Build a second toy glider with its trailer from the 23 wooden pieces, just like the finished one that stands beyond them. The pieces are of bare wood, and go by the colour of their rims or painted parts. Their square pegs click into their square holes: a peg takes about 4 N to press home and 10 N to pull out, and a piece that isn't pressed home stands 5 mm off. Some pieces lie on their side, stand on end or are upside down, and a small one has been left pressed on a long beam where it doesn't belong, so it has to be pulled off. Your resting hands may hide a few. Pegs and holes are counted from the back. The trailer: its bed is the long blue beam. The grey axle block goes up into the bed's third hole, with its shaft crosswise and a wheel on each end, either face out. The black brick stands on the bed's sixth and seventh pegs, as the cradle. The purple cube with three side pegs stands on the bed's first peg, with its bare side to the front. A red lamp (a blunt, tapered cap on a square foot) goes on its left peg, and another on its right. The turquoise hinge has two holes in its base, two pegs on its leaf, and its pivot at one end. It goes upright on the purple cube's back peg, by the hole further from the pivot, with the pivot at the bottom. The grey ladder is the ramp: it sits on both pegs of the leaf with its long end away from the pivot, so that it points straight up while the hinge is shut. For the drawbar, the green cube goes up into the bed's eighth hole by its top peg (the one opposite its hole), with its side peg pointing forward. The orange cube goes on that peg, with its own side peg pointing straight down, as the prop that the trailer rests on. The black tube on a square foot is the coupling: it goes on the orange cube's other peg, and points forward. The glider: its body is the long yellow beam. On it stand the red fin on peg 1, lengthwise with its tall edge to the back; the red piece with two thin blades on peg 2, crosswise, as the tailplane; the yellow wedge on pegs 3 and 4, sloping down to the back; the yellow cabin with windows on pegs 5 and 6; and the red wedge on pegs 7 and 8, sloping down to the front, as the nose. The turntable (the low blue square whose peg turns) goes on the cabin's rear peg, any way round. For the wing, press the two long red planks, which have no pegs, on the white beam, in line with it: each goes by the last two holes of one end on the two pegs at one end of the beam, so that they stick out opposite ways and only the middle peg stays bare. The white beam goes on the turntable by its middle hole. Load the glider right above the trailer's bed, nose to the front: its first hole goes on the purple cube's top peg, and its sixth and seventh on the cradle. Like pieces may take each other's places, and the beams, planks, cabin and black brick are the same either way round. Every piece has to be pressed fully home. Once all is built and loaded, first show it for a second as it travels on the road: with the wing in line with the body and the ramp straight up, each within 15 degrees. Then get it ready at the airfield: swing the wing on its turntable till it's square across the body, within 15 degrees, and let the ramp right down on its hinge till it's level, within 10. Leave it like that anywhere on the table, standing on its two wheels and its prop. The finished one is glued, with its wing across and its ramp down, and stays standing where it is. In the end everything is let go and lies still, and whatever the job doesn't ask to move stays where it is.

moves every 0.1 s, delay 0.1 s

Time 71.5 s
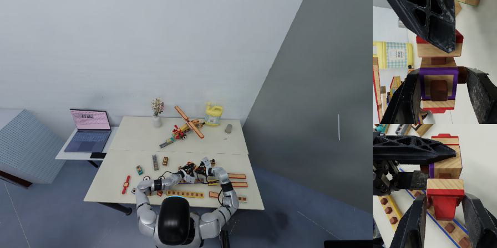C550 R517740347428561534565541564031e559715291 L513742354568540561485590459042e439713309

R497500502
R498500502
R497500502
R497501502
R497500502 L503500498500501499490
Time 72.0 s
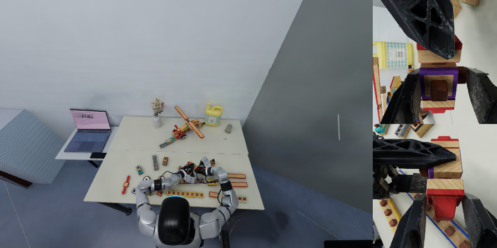C550 R516741348428560534565541564031e559715292 L513742354568540561485590459042e439713309

R497499501500499500490 L505499496500502499490
R496498501501498501490 L508498494500503498490
R497498501 L509498493500503498490
R495498502 L510498492500504498490
R495498503 L511498491499504498490
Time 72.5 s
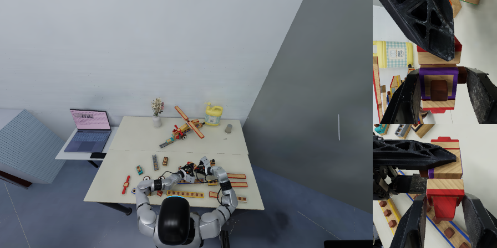C550 R515741348428561533564541565031e558715293 L512742354568540562485590459042e439713309

R494498503 L513497490499505498490
R494497502502499501490 L515497488499506497490
R493496502 L517496486499508497490
R492496503502499502490 L519496484499509496490
R491496503502498503490 L522495482499509496490
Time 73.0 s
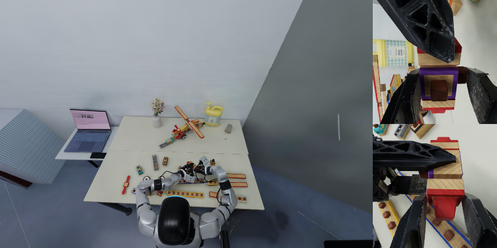C550 R515741349428561533565541565031e557715293 L512742355567540562485590459042e439713309

R490495503502498503490 L523495481499509496490
R489495504502498502490 L523495481499509496490
R488495504502498502490 L523494481499510496490
R487494504502498503490 L525494479499511495490
R500500500500500500490 L500500500500500500490
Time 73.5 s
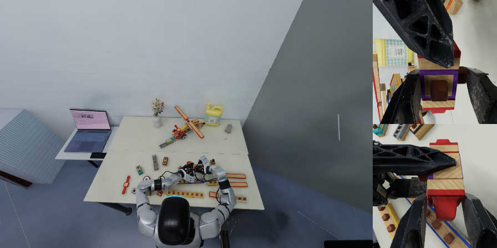C550 R514741350428561533565541564031e557715294 L512742355567540563485590459042e440713309

R500500500
L502500499
L503500498
L504500497
R498499500500500501521 L505499497
R498499500500500501521 L505499496
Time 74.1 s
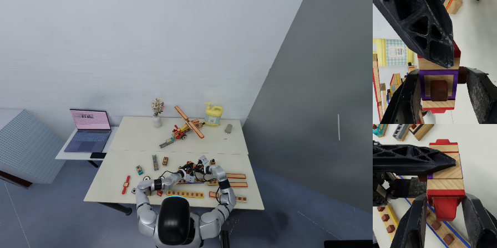C550 R514741350428561534565541564033e556715294 L512742355567540563485590459042e440713309

R499499500500500501518 L503499497
hold
hold
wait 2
R504493500
R508487501
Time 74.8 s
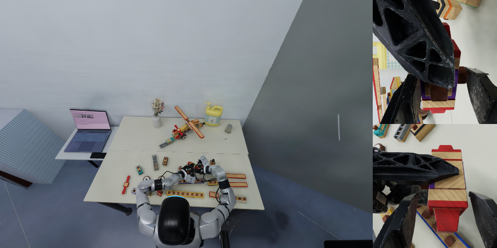C550 R513741350428560534564541565050e557714294 L513742354568540561485590459042e440713309

R512481502
R513478502
R509486500 L493503496498504506490
R504495499 L486505492496508512490
L481508488494511516490
